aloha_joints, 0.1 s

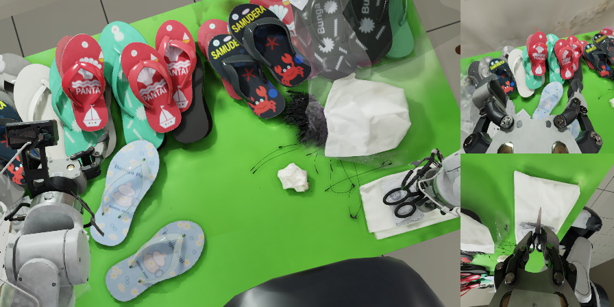R joints 21 -2 -58 -121 105 43 -33, 211 -368 51, 0 1 -100, -97 -24 0, 16. L joints 88 -58 -82 -127 63 17 -57, 456 246 236, 80 -11 -58, -14 -99 0, 120. Camera 217 28 1181, 15 -4 -99, -26 -96 0
[1.539, -1.018, -1.427, -2.209, 1.091, 0.292, -0.987, 1.00, 0.369, -0.035, -1.008, -2.105, 1.831, 0.752, -0.571, 0.13]

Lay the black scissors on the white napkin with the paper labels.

[1.539, -1.018, -1.427, -2.209, 1.091, 0.292, -0.987, 1.00, 0.341, -0.081, -1.027, -2.077, 1.823, 0.707, -0.552, 0.38]
